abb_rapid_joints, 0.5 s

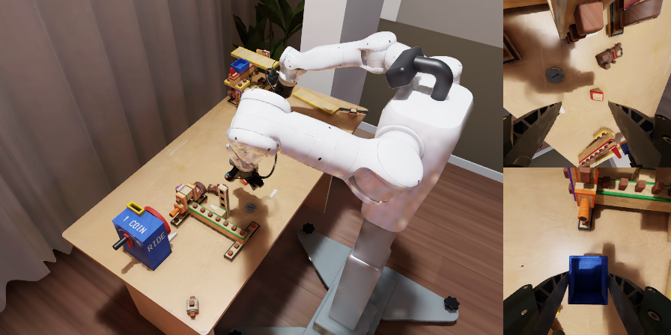R joints -14 -46 -6 -57 109 54 -19, 573 -335 68, 27 1 -96, 3 -100 0, 52. L joints -29 -62 65 -106 123 -9 14, 423 100 101, 22 -31 -92, 93 -23 30, 75. Camera -79 816 1036, 39 -58 -71, -83 -56 0
T_ROB_R: MoveAbsJ [-13.6,-45.7,-6.4,-56.8,109.2,53.7,-19.0], vmax, fine, tool0;
T_ROB_R: g_MoveTo 51.5;
T_ROB_L: MoveAbsJ [-29.0,-61.7,64.8,-105.9,123.4,-8.8,13.6], vmax, fine, tool0;
T_ROB_L: g_MoveTo 75.3;

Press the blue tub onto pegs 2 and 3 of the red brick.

T_ROB_R: MoveAbsJ [-2.9,-26.9,-13.9,-93.4,98.7,53.2,-11.6], vmax, fine, tool0;
T_ROB_R: g_MoveTo 10.6;
T_ROB_L: g_MoveTo 76.0;
